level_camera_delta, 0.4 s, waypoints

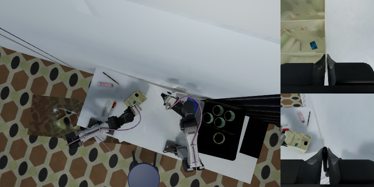R 127 1092 57, -75 30 60, 56 -21 80, 10. L -49 1360 -33, 58 65 49, 63 1 -77, 2. Camera 1471, -1 100 6, 100 1 0

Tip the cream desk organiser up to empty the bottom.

R502479509501499500490 L524446484487463508498
